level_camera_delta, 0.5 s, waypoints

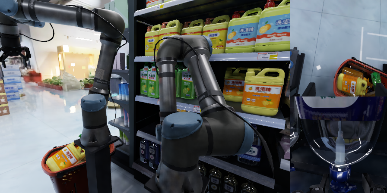R 439 320 793, 79 -22 58, -59 1 81, 54. L -713 8 817, -24 93 28, 53 -12 84, 88. Camera 538, 0 21 98, 100 0 0

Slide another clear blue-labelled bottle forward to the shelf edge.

R484502515502526498499 L500500500500500500500
